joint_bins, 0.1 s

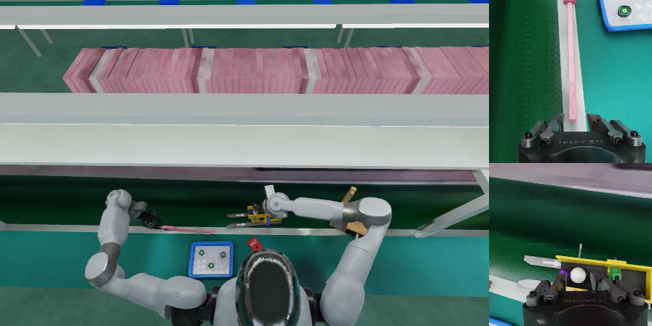R joints 25 58 -77 109 145 -18 54, 479 0 166, 35 26 -90, 27 -95 -17, 34. L joints 28 -19 19 -58 -11 -22 84, 414 523 68, -2 -41 -91, -100 5 0, 33. Camera -81 37 1383, 57 3 -82, 2 -100 -2

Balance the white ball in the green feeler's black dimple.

128 133 127 126 131 134 135 85 121 130 140 128 123 127 125 86
